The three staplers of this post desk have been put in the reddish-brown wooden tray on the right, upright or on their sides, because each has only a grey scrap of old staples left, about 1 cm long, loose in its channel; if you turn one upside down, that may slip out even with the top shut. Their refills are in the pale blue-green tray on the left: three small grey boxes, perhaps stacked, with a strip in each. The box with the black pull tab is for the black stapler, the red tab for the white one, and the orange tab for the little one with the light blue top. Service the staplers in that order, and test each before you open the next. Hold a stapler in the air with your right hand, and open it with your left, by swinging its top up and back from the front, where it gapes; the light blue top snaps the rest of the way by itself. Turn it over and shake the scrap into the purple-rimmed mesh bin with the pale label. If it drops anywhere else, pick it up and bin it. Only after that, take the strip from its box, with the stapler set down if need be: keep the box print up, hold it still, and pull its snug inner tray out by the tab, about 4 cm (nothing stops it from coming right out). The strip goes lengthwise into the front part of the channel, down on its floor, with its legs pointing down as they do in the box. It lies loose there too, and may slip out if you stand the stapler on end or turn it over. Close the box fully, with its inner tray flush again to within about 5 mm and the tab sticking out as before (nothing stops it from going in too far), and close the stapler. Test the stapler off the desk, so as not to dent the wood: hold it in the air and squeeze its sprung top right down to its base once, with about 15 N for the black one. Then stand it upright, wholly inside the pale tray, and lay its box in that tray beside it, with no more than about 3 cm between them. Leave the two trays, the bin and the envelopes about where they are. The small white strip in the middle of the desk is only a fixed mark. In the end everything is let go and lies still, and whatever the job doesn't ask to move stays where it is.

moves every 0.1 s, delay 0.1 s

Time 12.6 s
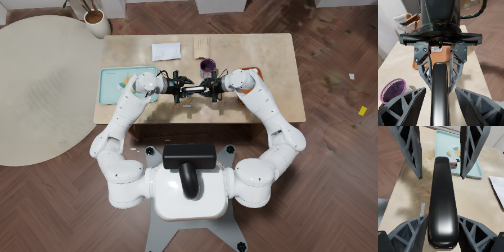C572 R513762383429568516496474597029e597722305 L505749380581555518504525403038e414734302

hold
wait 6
L507507502
L515514504
L515513503
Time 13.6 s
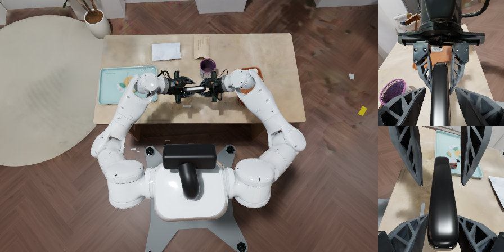C572 R513762383429568516496474597029e597722305 L507751380581555518504526403038e415734302

L512509503
L506504503501501501481
L502502501500501500481
L499500501500500500489
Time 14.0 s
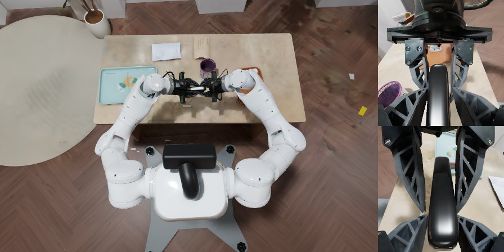C572 R512762383429568515496474597029e597722305 L511754381581556518503526404024e418735304

hold
hold
hold
L500500499500500500506
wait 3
L495489498500502495500
L490479495500503490500
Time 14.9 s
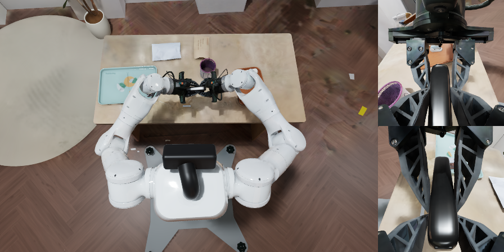C572 R512762383429568515496474597029e597722305 L511753381583553517503526403024e417736303

L482474494500503486500
L477474493501504485500
L471479495501504485500
L467484496500503485500
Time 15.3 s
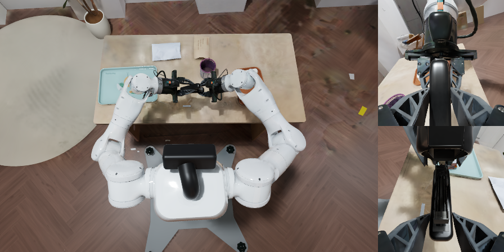C572 R512762383429568516496474596029e597722305 L503742378593534512502526404024e414736298

L464492499500503485500
L462498501500503485500
L467504503500502487500
L472507504500502490500
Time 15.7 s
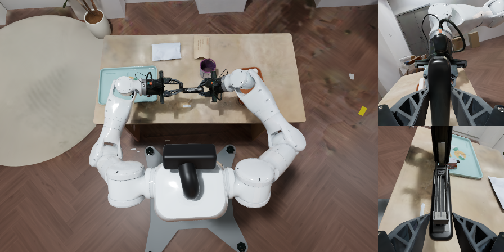C572 R512762383429568516496474596029e597722305 L489740377599514506503527404024e412737295

L486505503499501494514e494495502
L495502503499499498514e493494501
L499501501500499501509
hold
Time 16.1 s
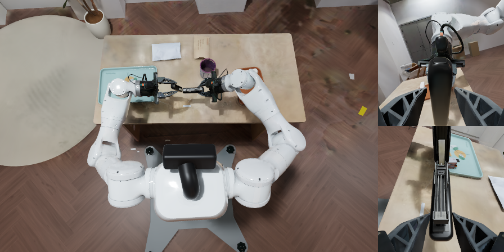C572 R513762383429568516496474597029e597722305 L486741377600508505503525403037e411736295

hold
L499500502
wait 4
L483499500
L467498499500498501500
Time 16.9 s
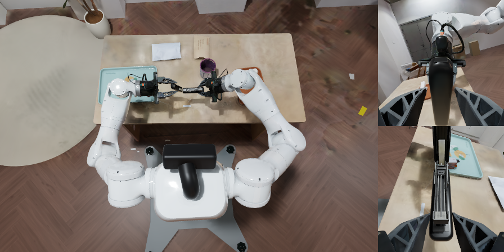C572 R512762383429568516496474597029e597722305 L484741377599509505503526403037e408735291

R506499516505506501490 L459510507497480508500
R512499533510513502490 L462524511493465513500e459486439
R519500550515520502490 L471531505489461514500e466485436
R522501560519523502490 L479533503487461514500
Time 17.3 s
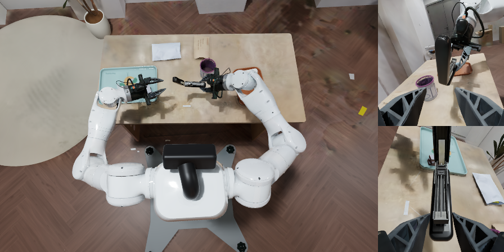C572 R516761394431564533510464593029e597723304 L468746383589522540536521409037e400732279

R523500563520524502490 L482531503486461512500
R522501561519524503490 L482529504485461509500
R522501562521524502490 L483528506483461506505
R521502561522524500490 L484527507483461503505
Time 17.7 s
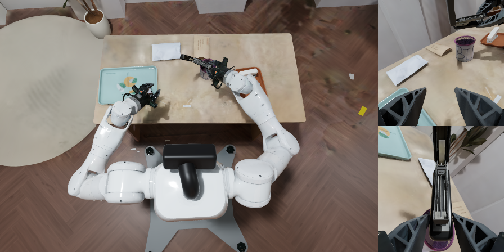C572 R526760421448546572541439568029e592729303 L457761387546548575580514442038e400735266

R515504543527519489490 L485525509483461500500
R509506525531515478490 L486526510482460498500
R500510508529508472490e476515500 L485526513483460494500
R497510500526505469490 L475533512479455495500e549510550
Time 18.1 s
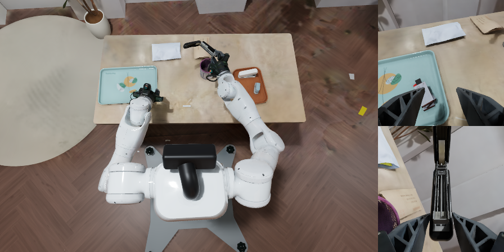C572 R534758438477515596536410523029e581736305 L449770390506565575599505488041e421749271

R498505498522503469490 L481533509479460493500e553509546
R497502499518502468490 L486529506482466493500e548504542
R497495500516500468490 L495517504489480495500e525499527
R495493500515498468490 L502504503497495498500
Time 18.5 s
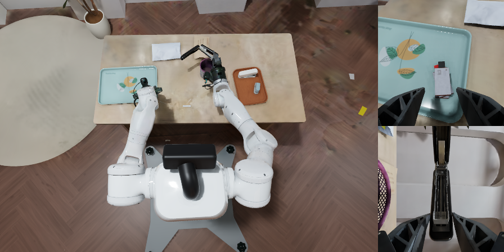C572 R534759437482491598486402488029e576737308 L442781394481581555594500533041e434752285

R496492500512497469490 L500499501
R497492500510496469490 Le485495504
R496490500510493469490 Le480493505
R495491500509491470490
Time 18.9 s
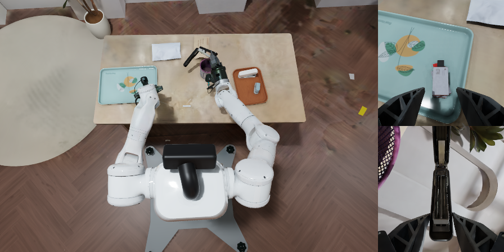C572 R531755437469485594447421470029e579732311 L442781394480581555594500533041e432750287

R497492501507493475490
R497493501506494481490 L501501499e483493504
R498497500498499497490 Le478490505
R502501501490505512490 L498499500
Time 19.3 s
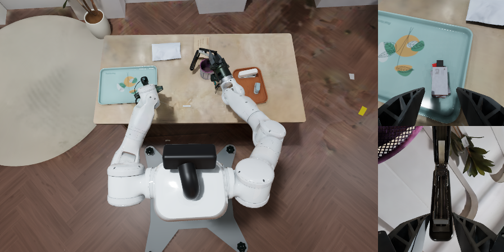C572 R531753437460487591432438461029e583728313 L443781394481581555594500533041e429749288

R501502499482510526490
R503503499477513534490
R501501498475514536490 Le482490505
R502500499474514536490 Le480489506
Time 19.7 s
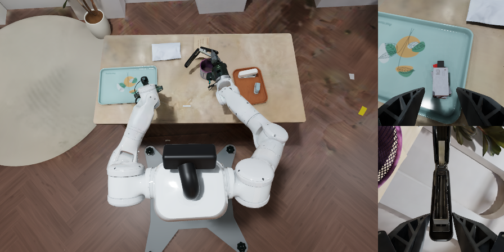C572 R534756438481508598464407500029e584729310 L443781394481581555594499534041e426748289

R504498501472513533490 L498499501
R506498502468511532490e495498506 L501501499
R507494504469509529490e492493512
R508493506471509527490 Le487492504
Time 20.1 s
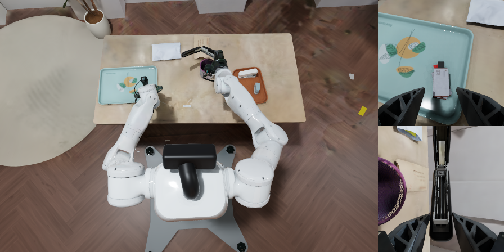C572 R536759437486542590506410543029e583729311 L442781394480581555594500533041e423746290

R508495506479507519490 Le486491505
R506495505487505512490 L498499501
R502499502494502505490
R500498502
